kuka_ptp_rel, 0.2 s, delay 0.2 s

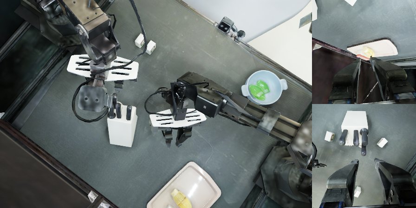R joints -14 -10 18 -15 70 51, 125 -143 209, 29 13 -95, 48 -88 3, 29. L joints 3 26 -2 35 87 35, 146 83 115, 56 30 -77, -68 71 -21, 19. Camera 159 27 763, -12 -8 -99, -58 81 0

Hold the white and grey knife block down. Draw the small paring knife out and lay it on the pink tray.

R: GRIP(29.0)
L: PTP_REL {A1 -2.52, A2 2.17, A3 -3.13, A4 3.08, A5 1.40, A6 2.11}
L: GRIP(18.9)
